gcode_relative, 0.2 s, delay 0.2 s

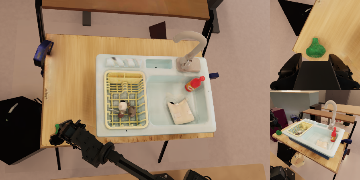R 224 300 73, 17 27 -95, 43 -89 -18, 50. Camera 158 244 775, 25 -22 -94, -10 -97 20

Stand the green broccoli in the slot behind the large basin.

G91 G1 X0.7 Y0.7 Z-5.8 A3.4 B-4.0 C-1.1 S51.0
